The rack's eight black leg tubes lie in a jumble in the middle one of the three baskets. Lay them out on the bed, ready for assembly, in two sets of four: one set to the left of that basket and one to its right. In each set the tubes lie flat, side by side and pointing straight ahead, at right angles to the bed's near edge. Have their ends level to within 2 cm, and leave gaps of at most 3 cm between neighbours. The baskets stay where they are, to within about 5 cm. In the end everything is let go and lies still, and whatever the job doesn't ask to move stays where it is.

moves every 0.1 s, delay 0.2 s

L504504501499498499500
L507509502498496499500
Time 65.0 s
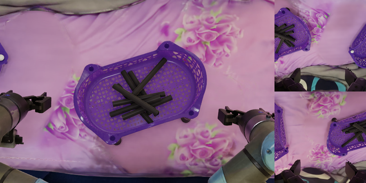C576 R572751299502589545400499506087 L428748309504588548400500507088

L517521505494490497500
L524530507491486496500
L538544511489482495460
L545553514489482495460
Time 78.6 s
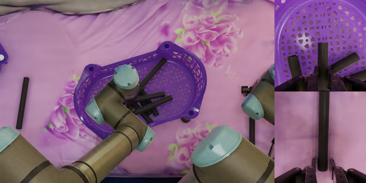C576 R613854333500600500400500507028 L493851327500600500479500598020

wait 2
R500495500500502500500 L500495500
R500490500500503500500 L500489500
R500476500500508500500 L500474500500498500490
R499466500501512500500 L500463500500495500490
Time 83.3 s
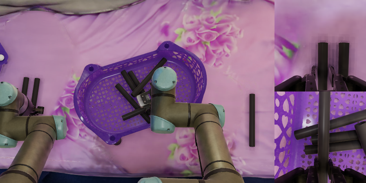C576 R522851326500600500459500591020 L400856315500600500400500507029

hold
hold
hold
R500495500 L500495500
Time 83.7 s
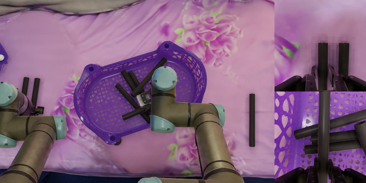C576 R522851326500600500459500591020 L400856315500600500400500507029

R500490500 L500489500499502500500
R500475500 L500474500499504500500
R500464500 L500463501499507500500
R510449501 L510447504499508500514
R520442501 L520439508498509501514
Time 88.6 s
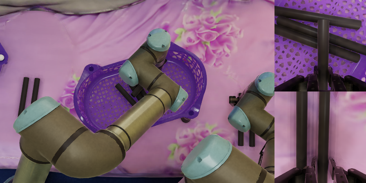C576 R602856324500600499400500507028 L513854352493599491422500563020

L500499500501500500480
hold
hold
R500494500500499500500 L500494500
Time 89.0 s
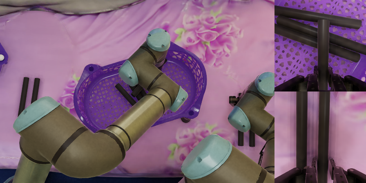C576 R602856324500600499400500507028 L513854352493599491422500563020

R500489500500497500500 L500488500
R499474500501494500500 L499472500500499500490
R498463501501491500500 L498461500500498500490
R485448502501490500500 L483447496501494499490
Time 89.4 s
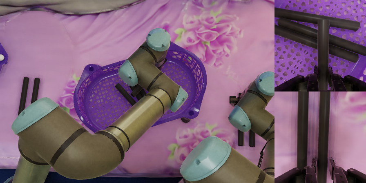C576 R602854324499600499400499505028 L512851351493599491422500563020

R473442503500489499500 L468443491502492499490
R452446505500489499500 L447448484502490499490
R443455506500489499500 L438459481502490500490
R432468506500490500500 L429472478502490499490
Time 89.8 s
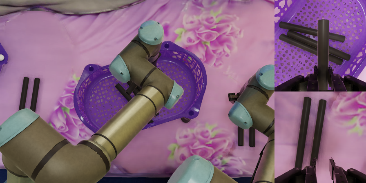C576 R595836325500600500400500492028 L505833349494599492418500557020

R430473506500490500500 L427477478502490499490
R427481506500489500500 L425485477502490499490
R426484507501489500500 L424488477502490500490
R425489507501489500500 L424493477502490500490
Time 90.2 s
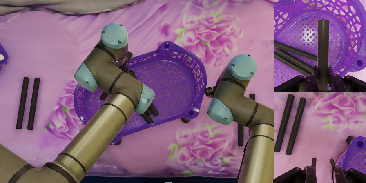C576 R571824328500600499402500479028 L479822343496600493411500546020

R424491507500489500500 L424494477502490499490
R425494506500489500500 L424498477502490499490
R425496506500489500500 L423500476503490499490
R425499506500489500500 L425509477503490500490
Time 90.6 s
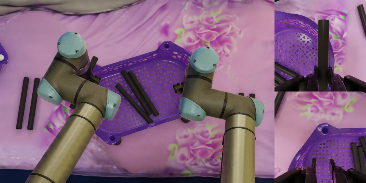C576 R544820331500600500406500465028 L451820335498600495406500534020

R423500506500489500500 L426517477502490500490
R424507506500490500500 L437536481502490500490
R425511506500490500500 L446549484502490499490
R432525506500489500500 L467554490502490499490
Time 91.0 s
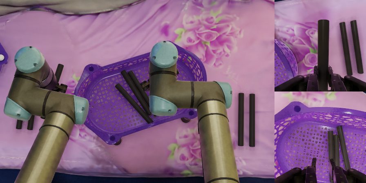C576 R516820334500600500412500452028 L424824328499600498402499522020

R438535505500489500500 L481549494501490499490
R458543503500489500500 L495535498501492500490
R474541502500490500500 L497525498500495500490
R491531501500492500500 L499511499
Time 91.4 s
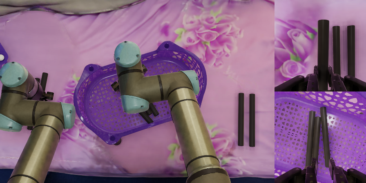C576 R492829337500600500419500441028 L412841325500600500400500509020

R495522500500495500500 L499505499
R498510500
R499505499
hold
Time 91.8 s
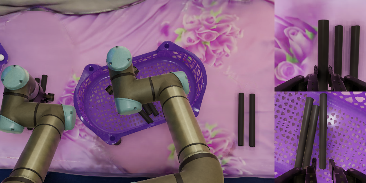C576 R488839338500600500425500434028 L411845325500600500400500507020

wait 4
R499510500 L500507500
R499519500 L500514500
R499528500 L500522500
R500531500 L500524500
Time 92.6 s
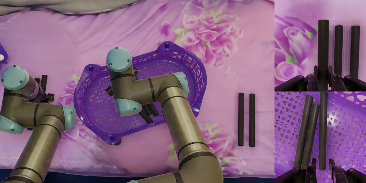C576 R488842338500600500425500434028 L411846325500600500400500506020

R500528499 L500521500
R500523499 L500517499
R500514500 L500511499
R500510500 L500508499
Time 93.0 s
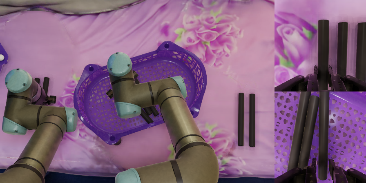C576 R488852338500600500425500434028 L411854325500600500400500506020

R500504500500500500472 L500503500500500500514
R500501500500500500472 L500501500500500500508
R500500500500500500474 L500500500500500500508
R500500500500500500480
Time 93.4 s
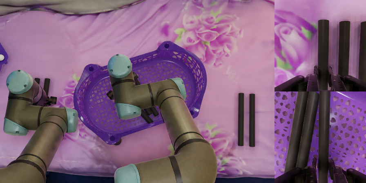C576 R488855338500600500425500434023 L411857325500600500400500506023

R500500500500500500480
R500500500500500500480
hold
R500494500 L500495500500499500500
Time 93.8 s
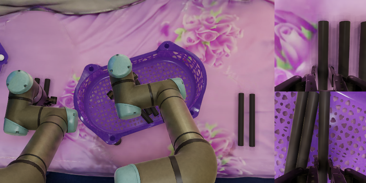C576 R488855338500600500425500434020 L411857325500600500400500506028

R500489500 L500489500500498500500
R500473500 L501474501499495500500
R499461501 L501463502499493499500
R501442501 L505445502498492499506
R502432501 L509435500498492499506
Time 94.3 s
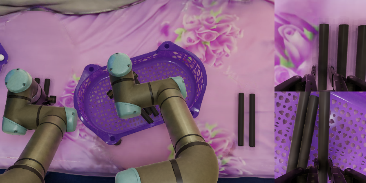C576 R488850337500600499425500434020 L411851324500600499400500503028

R515427500500502500490 L527434500498492499506
R526429500500505500490 L542441499499492499500
R549450499500512500490 L560458498498492499500
R564469498501518500490 L567469497498492500500
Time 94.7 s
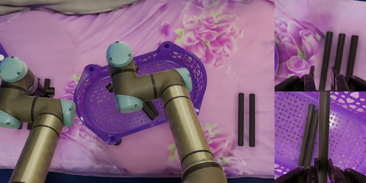C576 R491826337500600499424499435020 L417830324502600496400501492034

R576491496501522500490 L573486497498492500500
R577497496500522500490 L575491497499492499500
R577502497500523500490 L576498497498491499500
R578503497500523500490 L576499496498491499500
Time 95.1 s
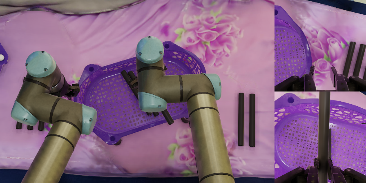C576 R513816335500600499412500453020 L441820322502600493402501482034

R577505496501523500490 L575502497498492499500
R577507496500522500490 L575504496498492499500
R576510496500522500490 L576506497498492499500
R576512496500522500490 L576508496498491500500
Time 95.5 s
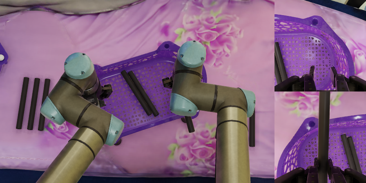C576 R542818333500600499402500480020 L469820319504600491404502471034

R575518496501516500490 L575511497498492499500
R574523496500511500490 L575514496497492499500
R568533497500504500490 L571522497497492499500
R563539497 L568528496498492499500
